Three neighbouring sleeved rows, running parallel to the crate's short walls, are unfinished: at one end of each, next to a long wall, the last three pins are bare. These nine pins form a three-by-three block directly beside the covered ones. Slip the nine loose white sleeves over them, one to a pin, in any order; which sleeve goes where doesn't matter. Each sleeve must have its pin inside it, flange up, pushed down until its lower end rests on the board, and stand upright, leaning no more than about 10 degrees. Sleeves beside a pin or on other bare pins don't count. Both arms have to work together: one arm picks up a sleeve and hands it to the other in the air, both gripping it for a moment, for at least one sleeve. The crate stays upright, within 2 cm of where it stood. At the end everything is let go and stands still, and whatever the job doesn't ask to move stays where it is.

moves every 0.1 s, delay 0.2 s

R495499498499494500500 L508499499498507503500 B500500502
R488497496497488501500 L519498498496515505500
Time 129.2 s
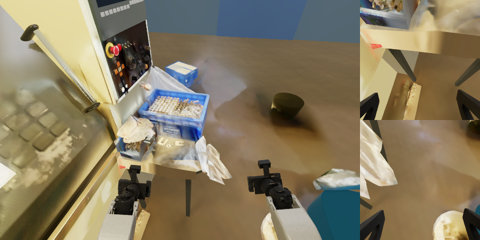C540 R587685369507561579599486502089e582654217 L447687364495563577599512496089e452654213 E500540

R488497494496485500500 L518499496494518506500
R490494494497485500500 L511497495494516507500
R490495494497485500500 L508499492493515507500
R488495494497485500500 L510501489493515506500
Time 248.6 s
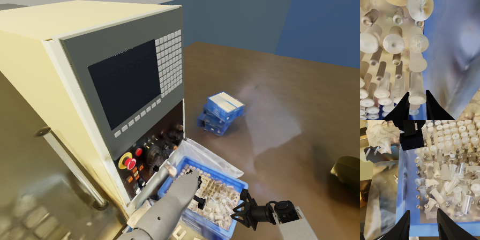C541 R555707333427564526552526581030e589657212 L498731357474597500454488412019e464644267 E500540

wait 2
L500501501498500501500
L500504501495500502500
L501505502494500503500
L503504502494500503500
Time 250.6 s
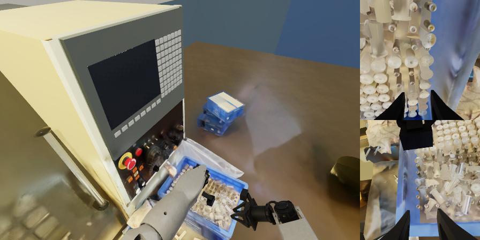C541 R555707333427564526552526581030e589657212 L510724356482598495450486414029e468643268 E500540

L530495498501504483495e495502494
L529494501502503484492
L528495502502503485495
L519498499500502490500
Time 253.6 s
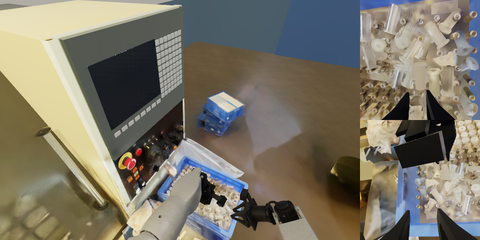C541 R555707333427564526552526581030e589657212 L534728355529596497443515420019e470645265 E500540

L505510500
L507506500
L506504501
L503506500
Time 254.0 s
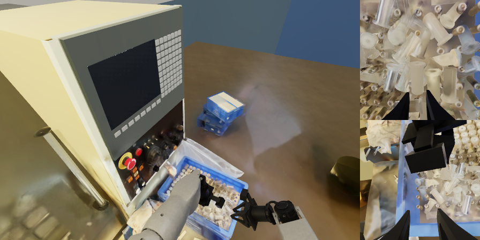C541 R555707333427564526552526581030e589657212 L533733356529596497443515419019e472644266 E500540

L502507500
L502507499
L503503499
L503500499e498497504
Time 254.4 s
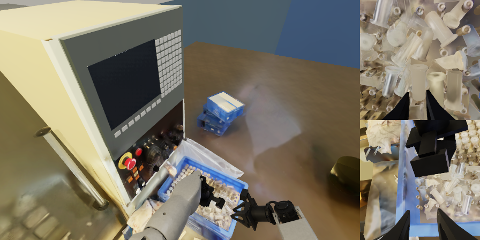C541 R555707333428564526552526581030e589657212 L534736356529596497443515419019e473643268 E500540

L503499500e497497503
L501498502
L498499502
hold
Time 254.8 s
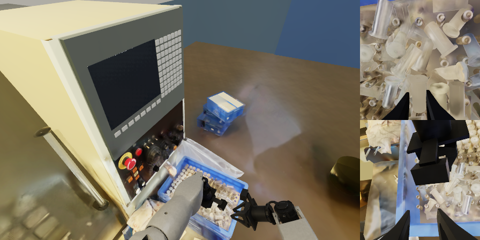C541 R555707333428564526552526581030e589657212 L536736355530595496442515420019e473643268 E500540

hold
hold
hold
L500500500
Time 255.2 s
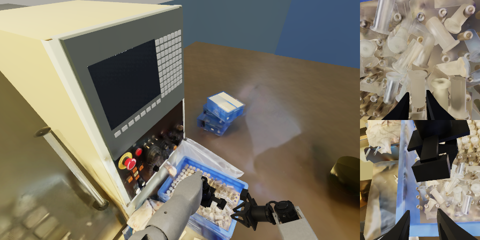C541 R555707333428564526552526581030e589657212 L536736356530595497442515420019e473643268 E500540

L500501500
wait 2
L501499500500500500495
L501499500500500500495
L501499500500500500491
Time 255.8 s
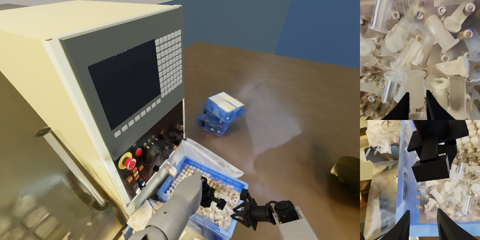C541 R555707333428564526552526581030e589657212 L535737356529596497443515420018e473643268 E500540

L500500500500500500493
L500500500500500500493
L500499501500500500495
L500500500500500500495
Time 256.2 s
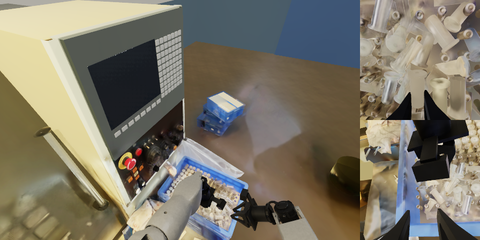C541 R555707333428564526552526581030e589657212 L535737356529596497443515420014e473643269 E500540

L500487500500500500505
L500475500
L502472499498497494500
L501480497495494487500
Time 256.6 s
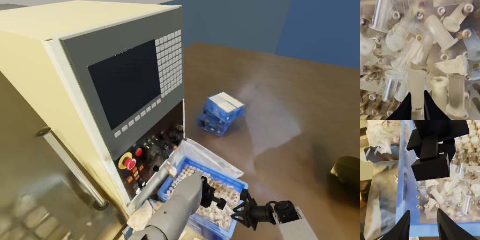C541 R555707333428564526552526581030e589657212 L535734356529596497442514420014e473643268 E500540

L499487492493493485500
L497492486493493486500
L501492484493493486500
L504491483493494485500
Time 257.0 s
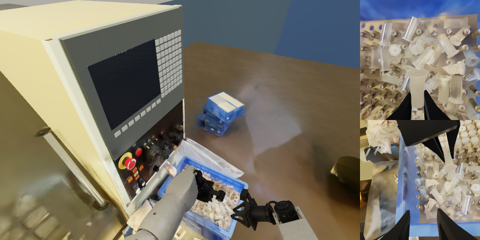C541 R555707333428564526552526581030e589657212 L537725356545589495453519414014e469645265 E500540

L505491483493494485500
L505491483494493485500
L504493481494493485500e492508479
L503495480493494485500e493508479
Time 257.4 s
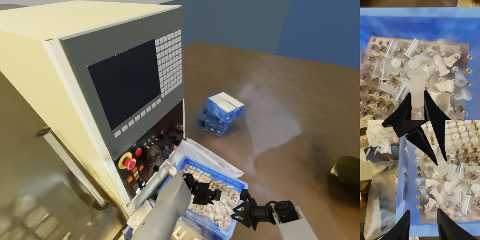C541 R555707333428564526552526581030e589657212 L538720351564577493466520408014e466649258 E500540

R492495505 L500497483494494487500
R486492508 L501497486495494489500
R483490511 L505496486496496490500
R489491508 L503498491498498495500
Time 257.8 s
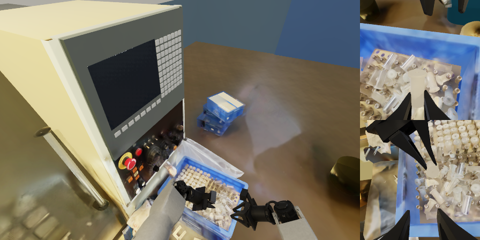C541 R554707334428564526552526581030e589657212 L539718346578562494479517404014e464652251 E500540

R493498506 L503498493498499496500
R493503504 L504496494498498495500
R493504504 L503495496498498494500
R491503503 L503497494498499495500
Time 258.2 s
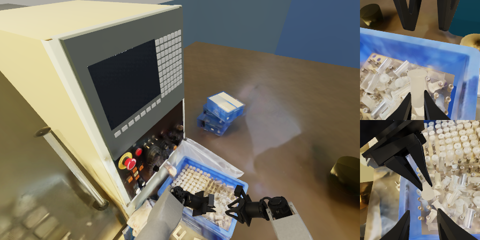C541 R550705337427563527552525581030e587658214 L539718342583555495484515402014e464653246 E500540

R493505502 L504499493498499496500
R494505502 L503499494499498496500
R494505503 L503498494499498496500
R495503502 L502499494498499497500
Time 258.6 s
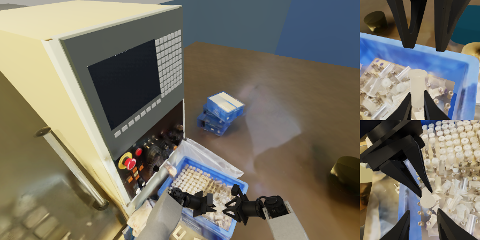C541 R547705338428563527552525581030e585658216 L540716341587550496487514402014e465654245 E500540

R497502501 L502499496
L502498499
L502498499
L502498500
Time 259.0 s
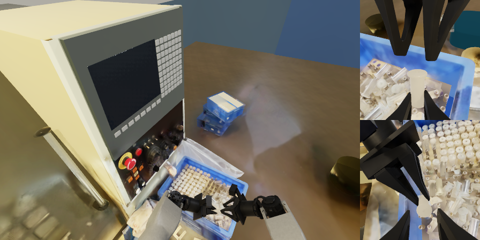C541 R545706338427563527552526581030e584658216 L540717339588547496489513401014e465654243 E500540

L501498500
L501498500
hold
hold
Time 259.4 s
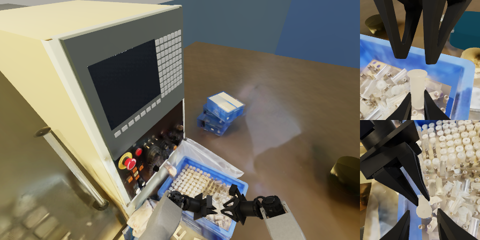C541 R545707338428564527552526581030e584658216 L541717339588547496489512401014e466654243 E500540

R498503500500500499500
R497506501500500497500
R495507501500500497500
R495505501500501497500
R497504501
R496503500
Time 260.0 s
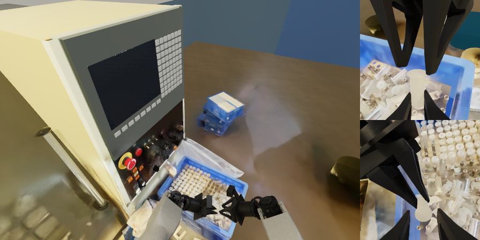C541 R544709339430566527554523581030e583658217 L541717339588547496489512401014e466654243 E500540

R496504500
R498503500499500500495
R499500500499500500495
R500499501500500500490
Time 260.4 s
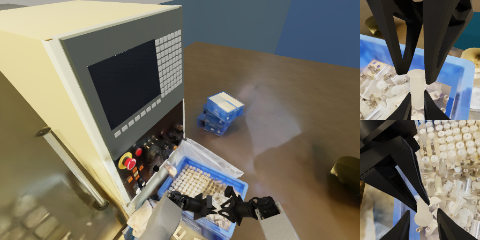C541 R543711339431567527554523581030e582658217 L541717339588547496489512401014e466654243 E500540

R501499500500500500490
R501499500500500500490
R500499500500500500490
R500499500500500500495
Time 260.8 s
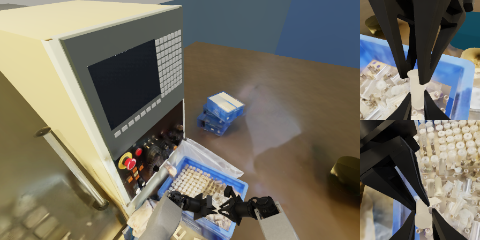C541 R543711339431567527554523581019e582658217 L541717339588547496489512401014e466654243 E500540

R500499500500500500495
R501499500500500500495
R500499500500500500505
hold
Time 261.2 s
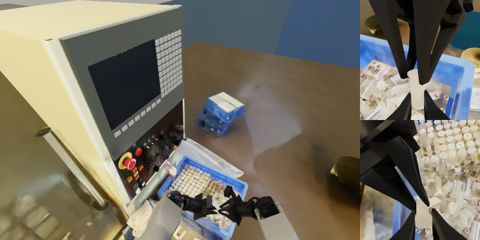C541 R543711339431567527554523581018e582658217 L541717339588547496489512401014e466654243 E500540

hold
L500499500500500500519
L500499500500500500519
L500499500500500500513
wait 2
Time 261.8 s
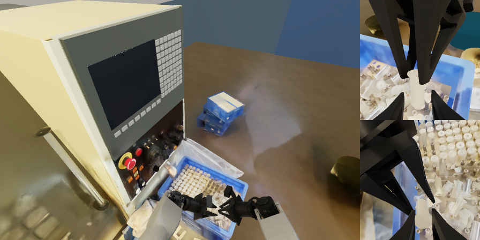C541 R543711339431567527554523581018e582658217 L541717339588547496489512401031e465654243 E500540

hold
R504494499 L487493500
R508488498 L475487501
R497495504500495495500 L474489496507503505500
R487503513501490489500 L475500488512505510500
R476508517501487487500 L480503482515507512500
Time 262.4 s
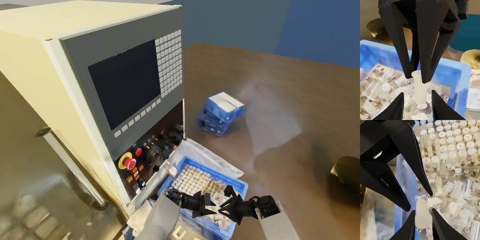C541 R543710339431568526553522582018e583658218 L537712340589546496488515402032e463655242 E500540

R474505520501487488500 L482502482514508511500
R477507518501488488500 L481499485514508510500
R479510517501488487500 L479498489515507510500
R478510516501488487500 L475499491515507511500
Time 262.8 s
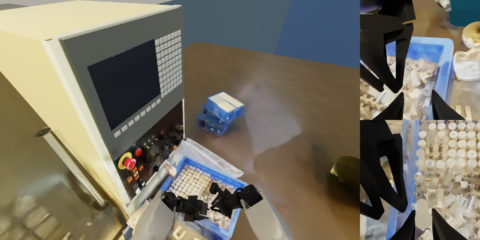C541 R532713344441580515539512591018e584657231 L530712333579561498474532409032e452655234 E500540

R476509516501488487500 L475499490514507511500
R476507517501488488500 L476500489514508511500
R475507517501488488500 L479499489515508511500
R473506517501488488500 L478499490515507511500
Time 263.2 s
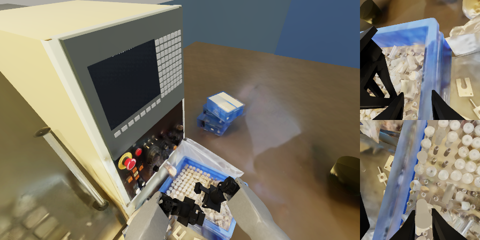C541 R523719349456589507524504597018e582654244 L521711331569572505459545421032e442655229 E500540

R475505516501489489500 L479498491513507510500
R483502512500493493500 L485500492508505507500
R487501510500494495500 L488499495507504505500
R488503508500494494500 L489499496507503505500
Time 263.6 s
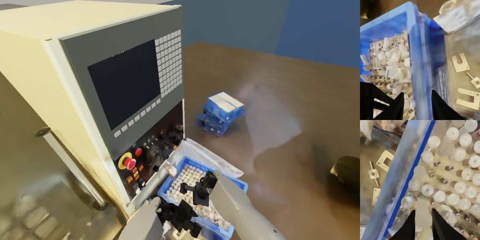C541 R515722353468595503511501599018e577651255 L514711328561579512447551432032e434653225 E500540

R489505505500494494500 L491499494506504505500
R488501506500495496500 L491500495505503504500
R489500506500496497500 L491500497504502503500
R495500504 L494500497502501502500
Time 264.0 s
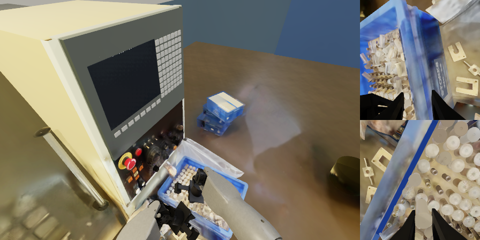C541 R510723356476597501503500600018e572648261 L511710327556581517440554440032e430652223 E500540

R497502502 L498500498
R498506500 L500500498
R499509500
R497507500e499497505
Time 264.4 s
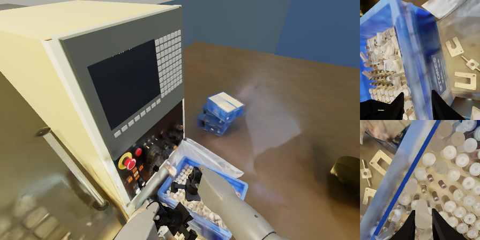C541 R509724357477597500501500600018e570646264 L509710327555582518439554442032e428651222 E500540

R497503501e501497504
hold
R501499502
R502500501
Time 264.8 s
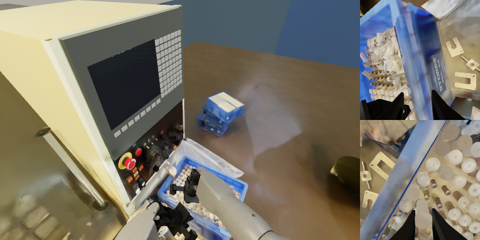C541 R507726357477597500500500600018e569646265 L509710327555582518439554442032e428651222 E500540

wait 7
R500498501
R499501502
R499505502
R497506501
R495504499
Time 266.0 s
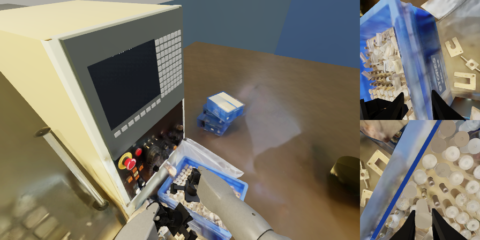C541 R508727358478598500501500600018e569645265 L509710327555582518439554442032e428651222 E500540

R494500499
R496499499
R497499499
R497499499
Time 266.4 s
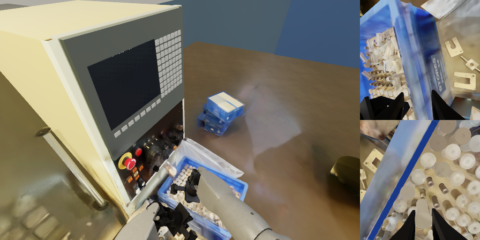C541 R508729358478598500501500600018e568645266 L509710327555582518439554442032e428651222 E500540

R497499499
R498499499
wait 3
R499500500
R498500500
R498503500
R498505501
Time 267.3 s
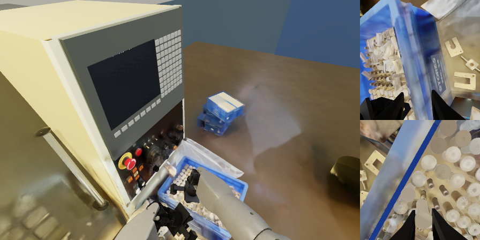C541 R507729358478597500501500600018e567645266 L509710327555582518439554442032e428651222 E500540

R499506501
R500504500
R501503499
hold
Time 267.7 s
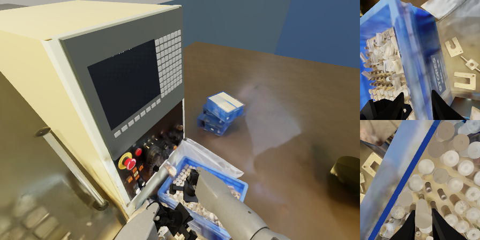C541 R506730359477597500501500600018e566645267 L509710327555582518439554442032e428651222 E500540

hold
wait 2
R501503499
R501506500
R501508500
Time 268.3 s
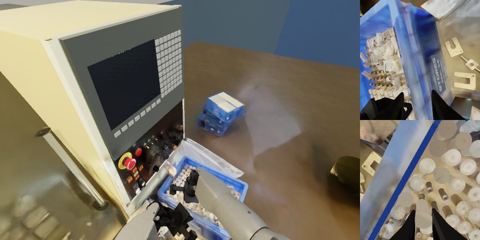C541 R506731359478597500501500600018e565644267 L509710327555582518439554442032e428651222 E500540

R502508500
R502504500500500500514
R502501500500500500506
hold
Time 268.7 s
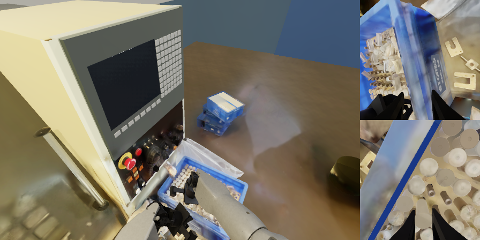C541 R506734358477597500500500600020e564644267 L509710327555582518439554442032e428651222 E500540

hold
hold
hold
hold
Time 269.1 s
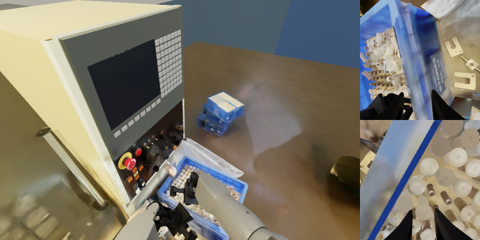C541 R507734358477597500500500600025e566644267 L509710327555582518439554442032e428651222 E500540

R508487501
R516475501
R521476502501505500500 L510501511
R520486498501510500500 L521502521
R515495491500511500500 L529500529
R515497487500513501500 L522494522
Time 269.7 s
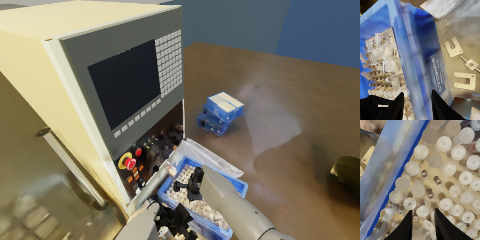C541 R513725361477597503507499600025e571646264 L511713328554583517438553442032e430652224 E500540

R518494490500515502500 L510494511
R520492494501516502500e515509478 L500498502
R524494497501516501500 L496502499
R516497497500510501500 L498501499
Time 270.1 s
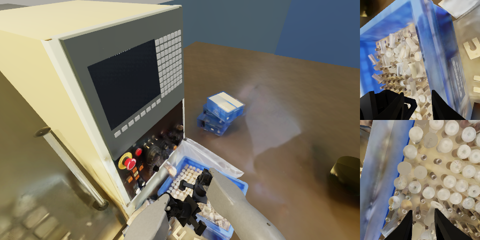C541 R520723357476597507527499596025e576650257 L518710334556581519439555443032e436653230 E500540

R511500498500509501500
R509502499501509501500
R508501499501509502500e489505486
R504501498500506501500e487504489
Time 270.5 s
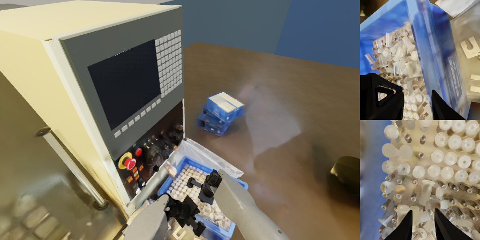C541 R526723358477597511540499592025e578651253 L517711334555581518439554443032e436653230 E500540

R496504497
R490505497
R493505500
R497507501
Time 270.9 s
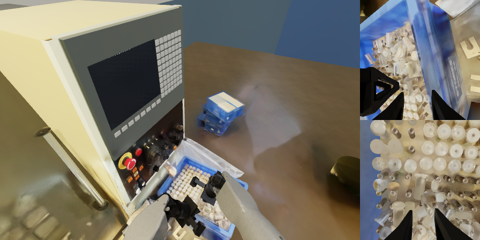C541 R528724358477596514546498589025e575653249 L518711334555581518439554443032e436653230 E500540

R497507501e488499500
R497505500e488499499
R495501499
R495500498
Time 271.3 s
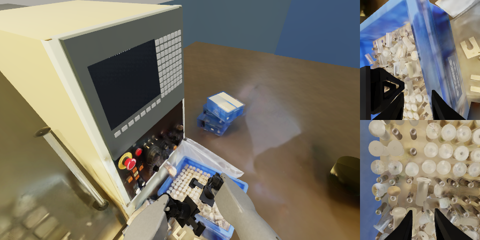C541 R528727359477596515547498588025e572653249 L518711334555581518439554443032e436653230 E500540

R498500498
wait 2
R499503500499506500500
R498505500499513500500
R496507499499510501500
